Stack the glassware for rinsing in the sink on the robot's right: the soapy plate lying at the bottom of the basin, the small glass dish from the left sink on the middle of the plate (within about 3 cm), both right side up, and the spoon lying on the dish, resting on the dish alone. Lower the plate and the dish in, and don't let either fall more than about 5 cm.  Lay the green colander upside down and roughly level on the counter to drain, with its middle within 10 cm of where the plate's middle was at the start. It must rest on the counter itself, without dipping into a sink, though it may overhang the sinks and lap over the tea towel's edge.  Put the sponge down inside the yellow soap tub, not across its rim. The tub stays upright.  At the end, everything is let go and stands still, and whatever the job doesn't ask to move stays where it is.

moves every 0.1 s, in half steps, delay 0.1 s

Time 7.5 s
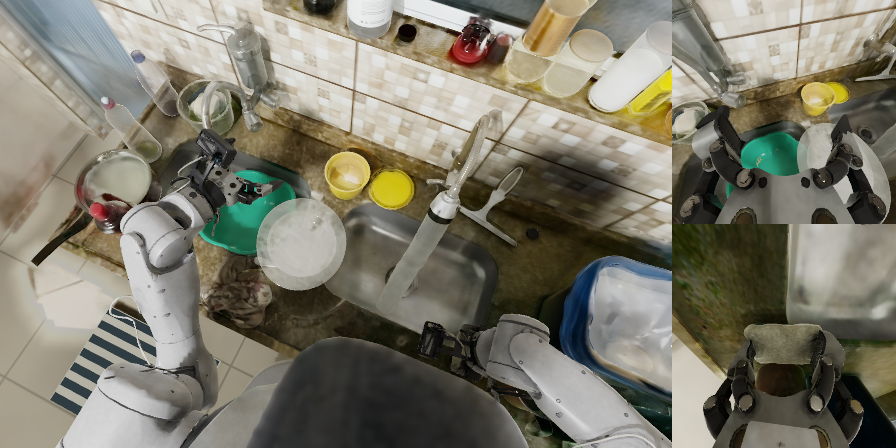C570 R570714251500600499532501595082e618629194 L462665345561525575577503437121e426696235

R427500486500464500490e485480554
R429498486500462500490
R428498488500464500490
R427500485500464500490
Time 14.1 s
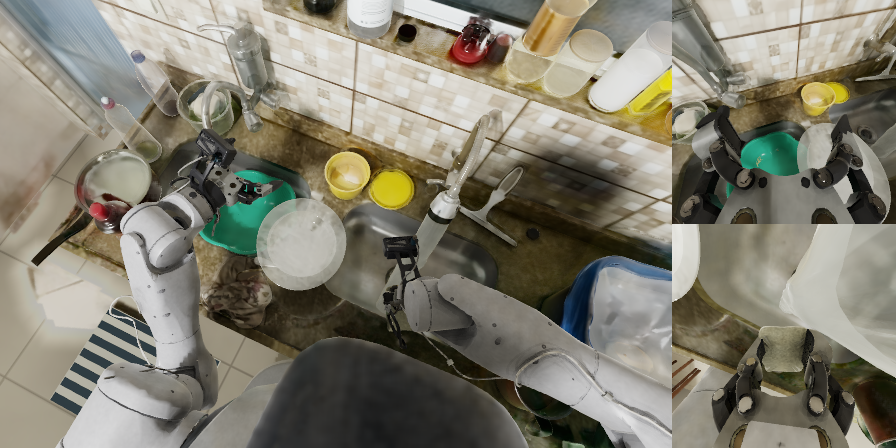C570 R533702284491597523599507511054e603625225 L462665345561525575577503437121e426696235

R480492545510502503490
R478494541508502503490
R474488558511502506490
R469486567513504505490
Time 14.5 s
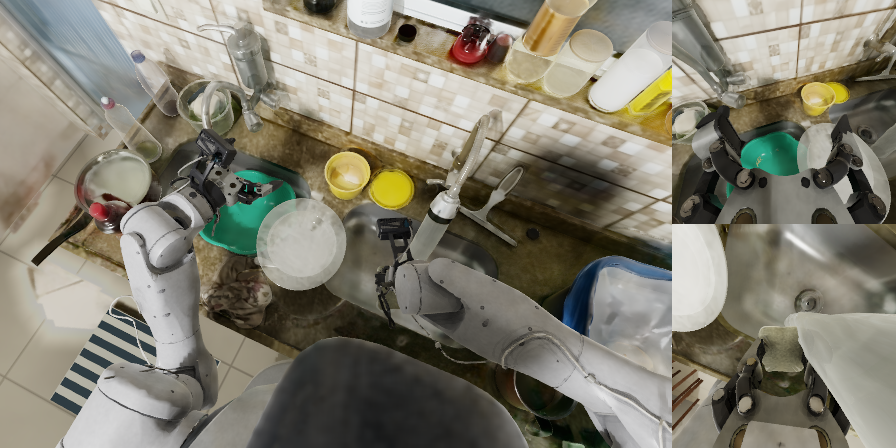C570 R529700295489594531599509509054e599626230 L462665345561525575577503437121e426696235

R479490543508502503490e480494519
R477488544509502505490e480494519
R479482558512504504490
R471480566515504505490
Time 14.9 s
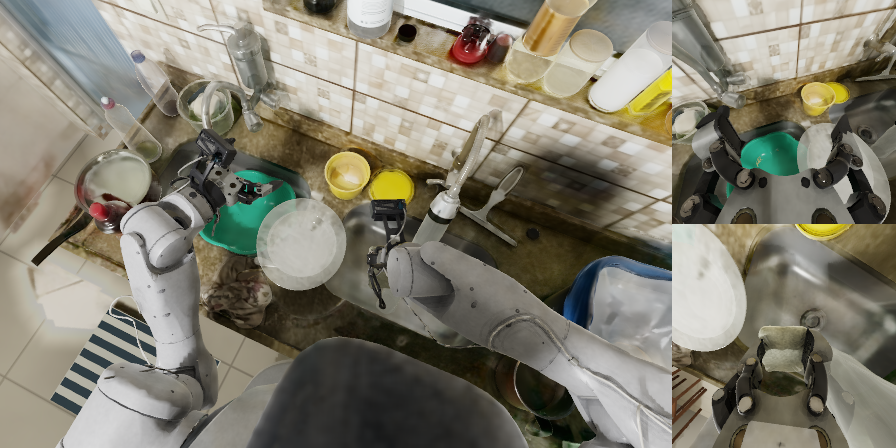C570 R525697306487591538599512507054e595627234 L462665345561525575577503437121e426696235

R476488542509502505490
R479486543512500502490
R476480557516500498490
R470476564520500496490
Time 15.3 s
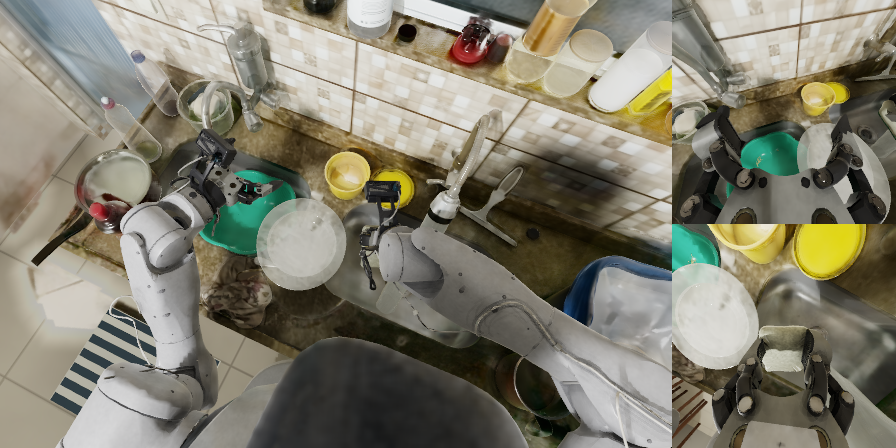C570 R521694317486587547599512507053e591628238 L462665345561525575577503437121e426696235

R478484541513500499490
R480484541513500499490
R478476557518500497490e469490519
R472470563522500495490e462488522
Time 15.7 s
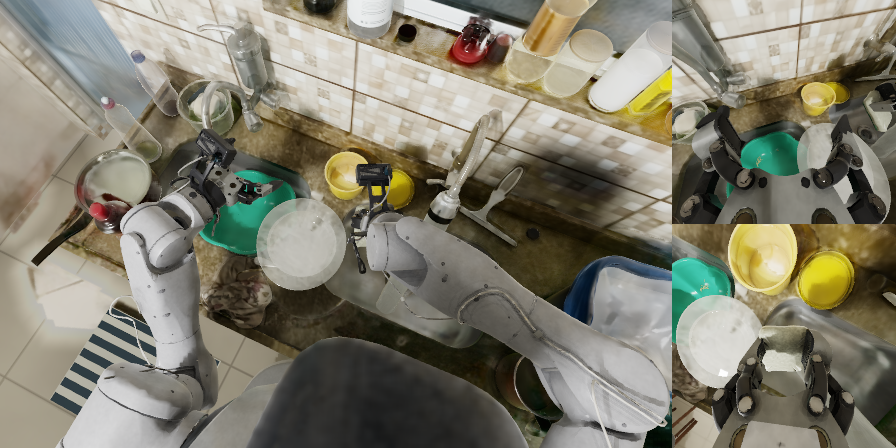C570 R517690327488581557599510507053e585628242 L462665345561525575577503437121e426696235

R482478540514500497490
R482478540514500497490
R480470556520500496490
R474466563523498497490
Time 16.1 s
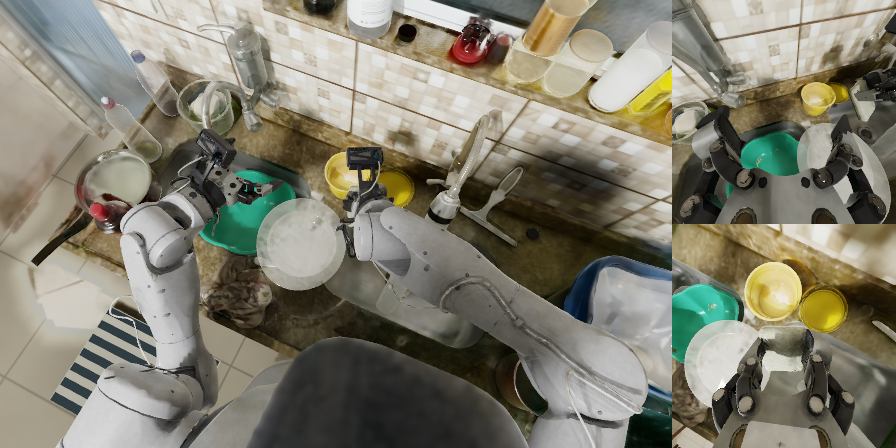C570 R513685338490574567600506508053e579627245 L462665345561525575577503437121e426696235

R482480540514500498490
R482480540514500497490
R478474552518500497490
R479472554520500496490
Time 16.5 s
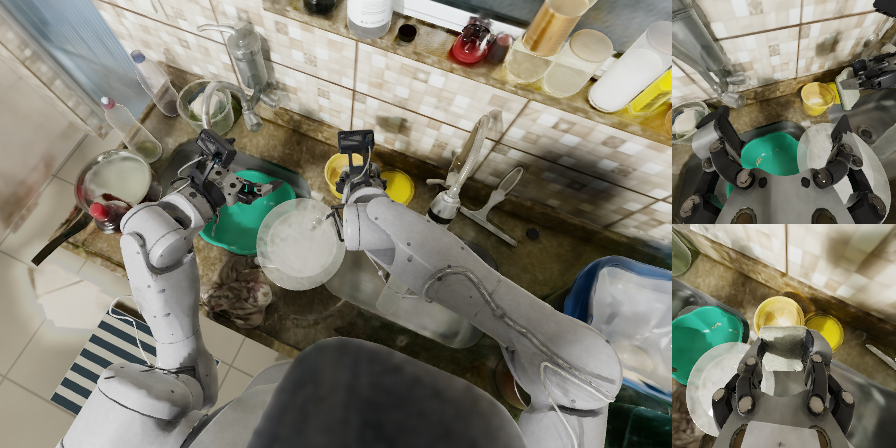C570 R509680348492565576600503509053e573628248 L462665345561525575577503437121e426696235

R482482540514500497490
R485498532508500499490
R488508529
R493512525
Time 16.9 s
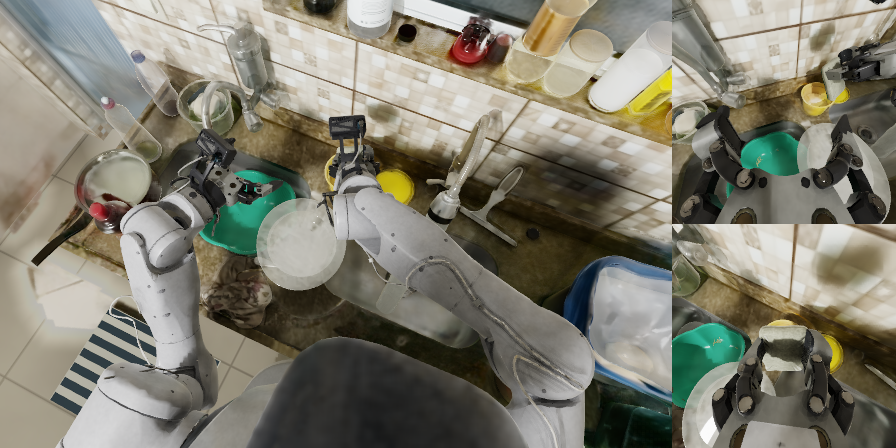C570 R506678357493558581600500509053e566629250 L462665345561525575577503437121e426696235

R494506522
R494506518502500499490
R495506513
R494506511
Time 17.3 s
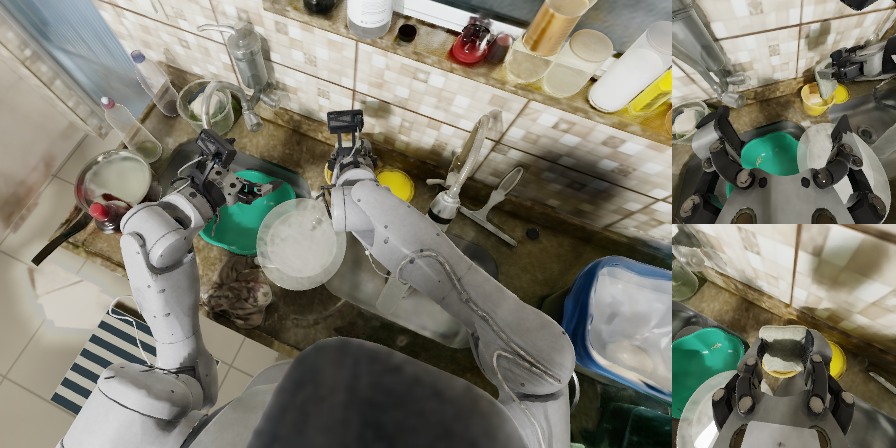C570 R506679361493557582600500508053e562630251 L462665345561525575577503437121e426696235

R495504513
R495504513502500499490
R497504508
R497502503
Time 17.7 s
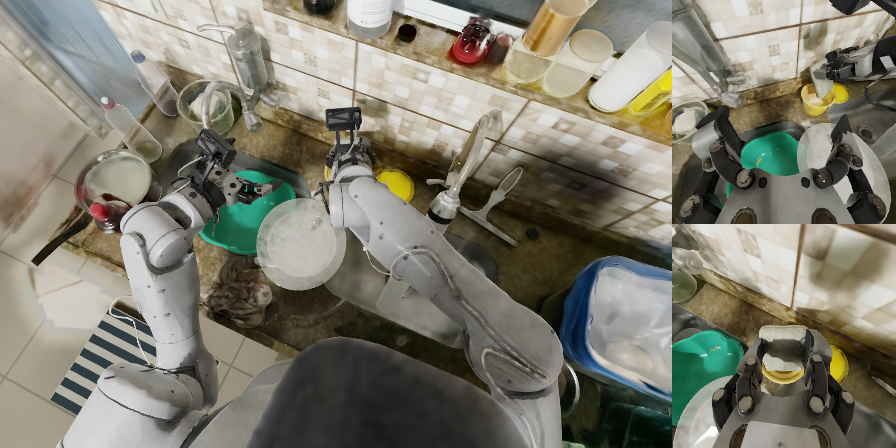C570 R505680363493556582600500508053e559631252 L462665345561525575577503437121e426696235

hold
hold
hold
R498522501
R498542501
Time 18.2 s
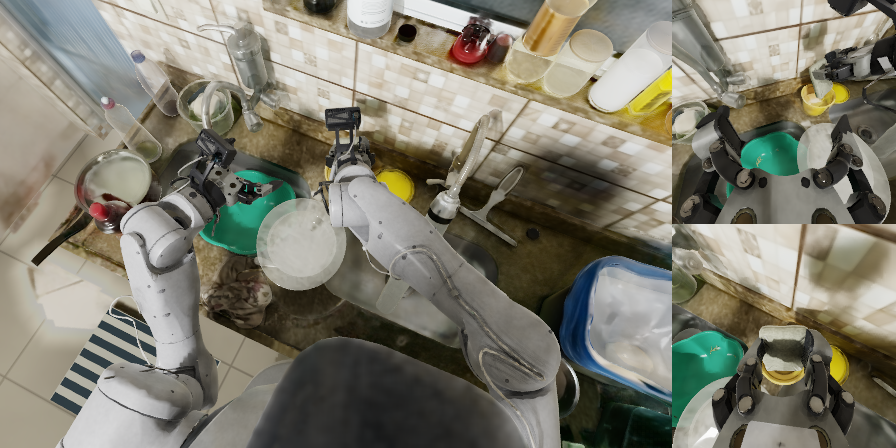C570 R505681364493556583600500508053e559632252 L462665345561525575577503437121e426696235

R498544496
R499534498
R500528500
R500526500
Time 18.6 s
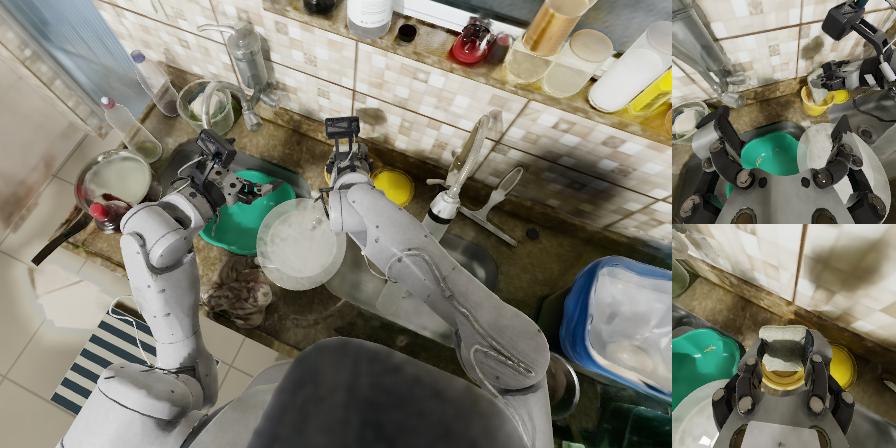C570 R505688364493556582600500509053e558636252 L462665345561525575577503437121e426696235

R499522498
R499512498
R500512500
R500512500
